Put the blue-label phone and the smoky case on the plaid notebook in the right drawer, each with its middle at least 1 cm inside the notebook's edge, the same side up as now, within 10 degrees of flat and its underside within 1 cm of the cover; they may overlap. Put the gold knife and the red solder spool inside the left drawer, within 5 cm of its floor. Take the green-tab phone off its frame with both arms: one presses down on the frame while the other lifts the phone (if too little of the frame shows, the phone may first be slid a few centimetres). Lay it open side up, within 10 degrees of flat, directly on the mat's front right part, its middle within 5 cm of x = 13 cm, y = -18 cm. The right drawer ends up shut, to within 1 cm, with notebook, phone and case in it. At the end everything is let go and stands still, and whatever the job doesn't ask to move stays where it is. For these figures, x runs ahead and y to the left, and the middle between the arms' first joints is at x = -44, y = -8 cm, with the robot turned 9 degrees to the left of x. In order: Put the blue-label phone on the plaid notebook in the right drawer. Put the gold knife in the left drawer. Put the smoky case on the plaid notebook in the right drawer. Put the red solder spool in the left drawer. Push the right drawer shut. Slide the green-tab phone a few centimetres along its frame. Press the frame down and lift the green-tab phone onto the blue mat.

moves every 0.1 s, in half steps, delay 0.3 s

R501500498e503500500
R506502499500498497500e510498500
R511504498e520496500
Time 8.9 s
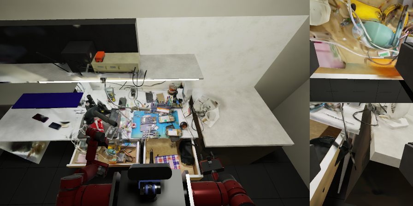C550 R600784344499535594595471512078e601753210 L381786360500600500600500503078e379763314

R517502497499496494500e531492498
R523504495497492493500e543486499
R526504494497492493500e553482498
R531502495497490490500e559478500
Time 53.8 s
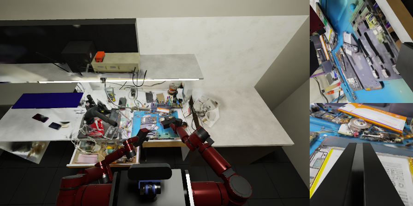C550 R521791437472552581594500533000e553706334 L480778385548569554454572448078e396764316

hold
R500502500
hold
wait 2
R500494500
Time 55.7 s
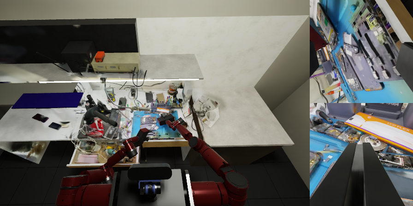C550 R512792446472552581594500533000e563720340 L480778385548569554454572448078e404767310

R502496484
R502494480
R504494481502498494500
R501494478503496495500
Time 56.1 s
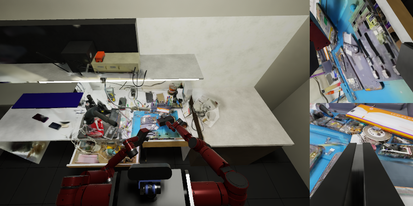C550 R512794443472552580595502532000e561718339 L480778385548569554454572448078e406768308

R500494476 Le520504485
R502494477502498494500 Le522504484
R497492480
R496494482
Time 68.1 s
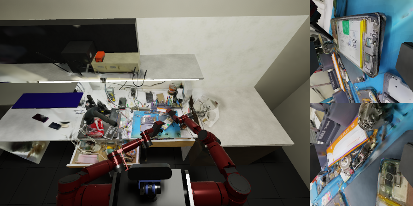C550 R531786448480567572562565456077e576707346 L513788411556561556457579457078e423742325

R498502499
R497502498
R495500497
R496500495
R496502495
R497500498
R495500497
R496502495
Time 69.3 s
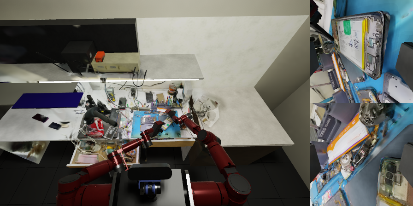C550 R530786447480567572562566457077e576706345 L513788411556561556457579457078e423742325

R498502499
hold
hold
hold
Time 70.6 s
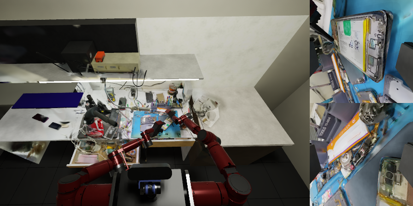C550 R530786446480567572562566457077e575705345 L514789412555561556457579457078e425739325

L510496507
L507494505502500497500
L505494503
L500500503501500498500
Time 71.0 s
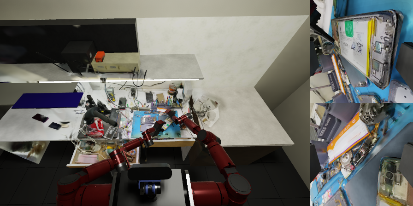C550 R530786446480567572562566457077e575706345 L515789414555561556457579457078e429735326

L502496501
hold
hold
hold
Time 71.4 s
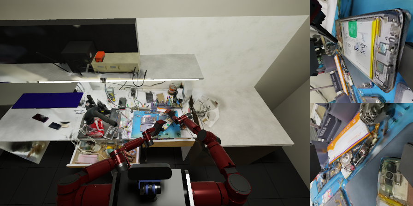C550 R530786446480567572562566457077e575705345 L516788414557559557458580458078e429734326

hold
R500498497
R500494497
R509490509
R518486520
R527494527
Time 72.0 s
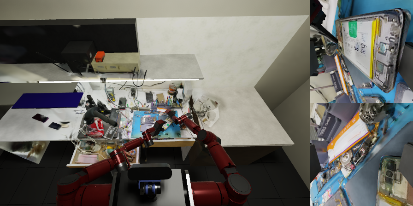C550 R529786446480567571562565456077e576706346 L516788414557559557458580458078e429735326

R534502532
R522518518
R505530503
R498522499
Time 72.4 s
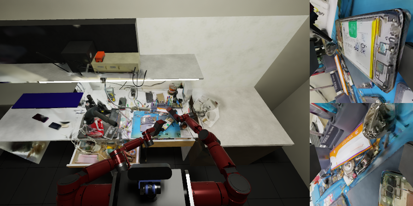C550 R535784452480567572563565457077e577708346 L516788414557559557458580458078e429735326

R498512499
hold
hold
hold
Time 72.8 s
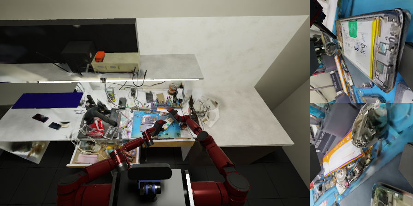C550 R536788452480567572562565456077e577713346 L516788414557559557458580458078e429735326

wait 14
R500502500
hold
hold
hold
L502498501502500497500
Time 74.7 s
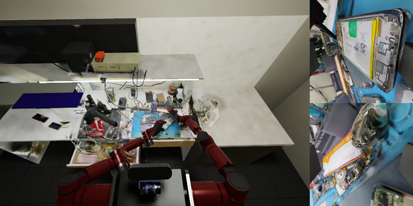C550 R536788452480567572562565456077e577713346 L516788414557559557458580458078e429735326

L502496501503498495500
L499496502503498495493
L500492503507498493493
L500492503507498493489
L500494500507498493490
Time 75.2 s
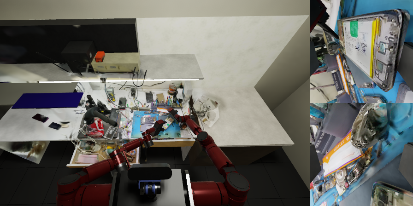C550 R536788452480567572562565456077e577713346 L516787415558557559461582459074e428737325

R498500499 L500492500507496493485
L498496499506496492487
L498494499506498492483
L497496498507498493486
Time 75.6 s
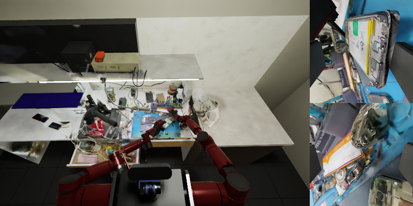C550 R536788452480567572562565456077e577713346 L516785415559549564467587464054e426743322

L498494499507498493484
L500494497505496493487e491512496
L500492500506496495484e492510497
L499494502507498497487
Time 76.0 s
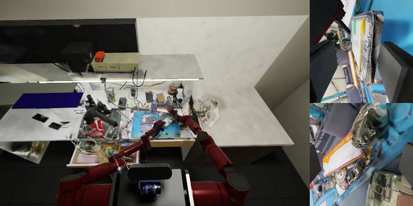C550 R536788452480567572562565456077e577713346 L516784415560543567471590468032e425747320

L500496497503498495489
L502496497502500497492
R500502500 L500500497
hold
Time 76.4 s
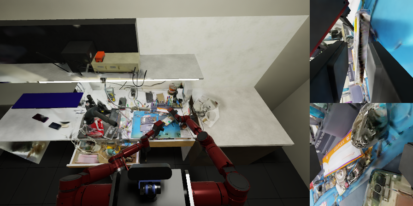C550 R536788452480567572562565456077e577713346 L516782415560539570475592471012e425749319

L500500500501500498490
R501500498 L500500500501500498490
L501500498501500498493
L501498498501500498493
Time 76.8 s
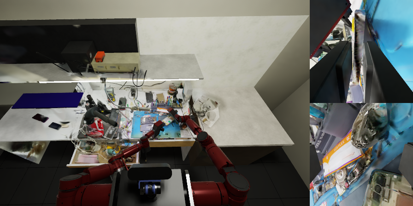C550 R536788453480567572562565457077e577713346 L516782415560538570475592471008e425750318

L500498500498500499493e493498507
L498496496e484504508
L495492494504500498493
L488484486505500496493
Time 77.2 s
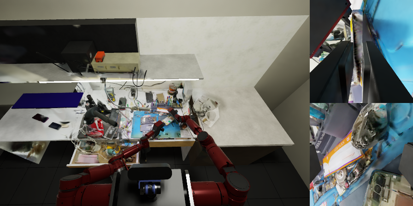C550 R536788452480567572562566457077e577713346 L516782415560538570475592471008e424751318

L482480480503500495493e460530498
L484482478
L484482481504502498493
L489486487
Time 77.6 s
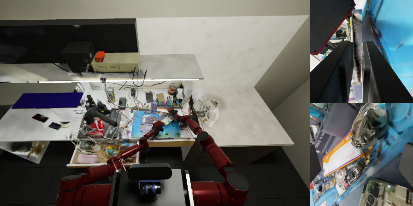C550 R536788452480567572562565456077e577713346 L514779412561535571478594473008e419754318

L492494494503500500493e501516481
L498496496e508512481
L502498497
hold
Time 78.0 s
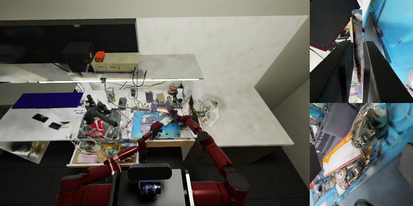C550 R536788452480567572562565456077e577713346 L511776410561533572478594475008e414757317

hold
R498490499
R498480496
R502450484500502497500 L504498491500502500493
R502426470500504497500 L509500484500504500493
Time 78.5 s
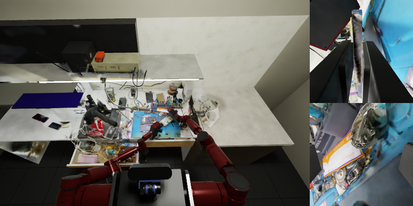C550 R535788452480567571561565456077e578710346 L511776410561533572479594474008e415758316

R506400443500508490500 L518502468500510503493e497510490
R506388413495514487500 L525504451500516503493e493512490
R523398399495508487500 L530504445499518502493
R537426386492500487500 L528506444498518503493
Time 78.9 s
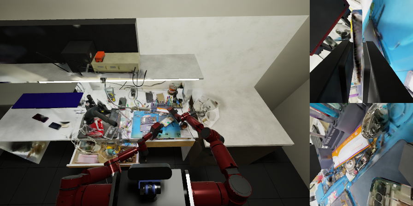C550 R535776442484570570559563450077e578691343 L513776406564534569477594475008e414759316

R553446378489498487500 L521510456500514503493e499512487
R561460374488496489500 L515516469500510503493e511516478
R557466386490496490500 L511524481497506500493
R551468398490496493500 L503532495499502502493
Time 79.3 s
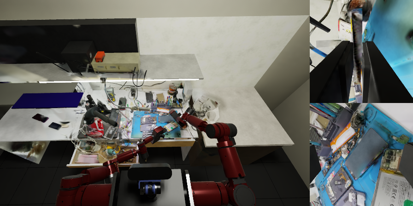C550 R544760412494577563565551444077e577659329 L520778394572536559472593478008e413761314

R535478431493498495500 L500526500
R521486461497500498500 L500514500e518508478
R510494483 L500506500e518508478
R501496498 L502504497
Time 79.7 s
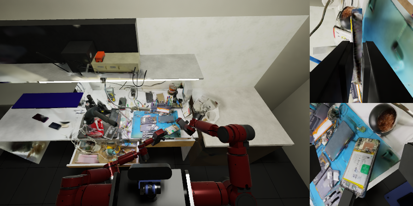C550 R552755394496581558568544442077e580646320 L521783392573537558471593478008e414763311

hold
hold
hold
hold
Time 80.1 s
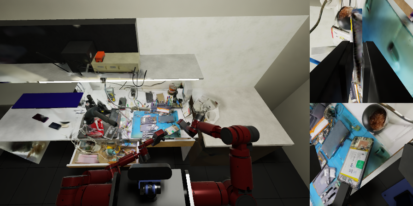C550 R554755392497582557569543442077e582644317 L521784392573537558471593478008e416764309

L499500502499500502507
hold
L502498501500500500514
L502498501499500502507
L500504500490500510524
L502510501484500518526e522476518
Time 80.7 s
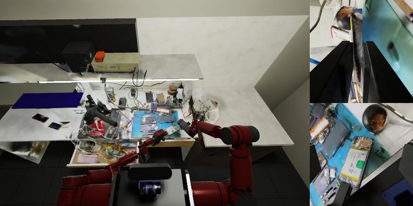C550 R554755392497582557569543442077e582644317 L521784392573537558470593478018e416763310

L502514504484500523540e536466518
L506516499480500525529
L498508496487500518518
L495496494494500508506
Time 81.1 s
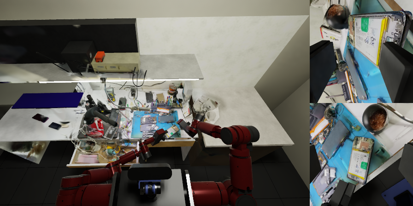C550 R554755392497582557569543442077e582644317 L520788392567552553459585467060e419759313

L488500489497502505500
L484496488e497516483
L479486485498500503500e500520480
L481474479
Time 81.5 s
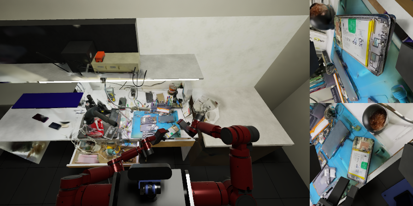C550 R554755392497582557569543442077e582644317 L519788391562561549452579462078e422756315

L473454476499500502500
L465442470498500503500
L467444471
L470452473
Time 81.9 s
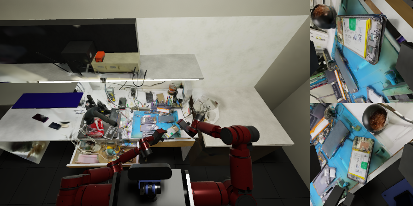C550 R554755392497582557569543442077e582644317 L513780386560563548450577461078e419759313

L480470480e504508488
L489482487e512506487
L497490490
hold
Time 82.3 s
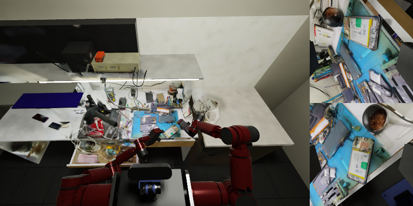C550 R554755392497582557569543442077e582644317 L507772382560564549450577461078e417761312

hold
hold
hold
hold
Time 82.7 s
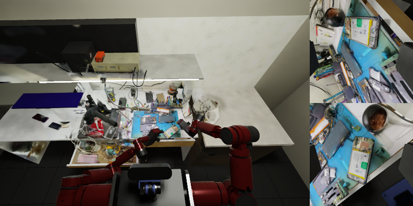C550 R554755392497582557569543442077e582644317 L506771381560563548450577461078e418761311

hold
hold
hold
hold
hold
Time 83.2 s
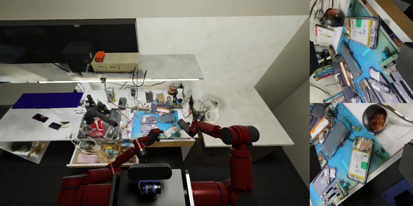C550 R554755392497582557569543442077e582644317 L506771381560564548450577461078e418761311

hold
hold
hold
hold
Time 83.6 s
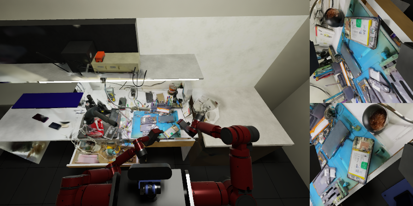C550 R554755392497582557569544442077e582644317 L506771381560564548450577461078e418761311

done
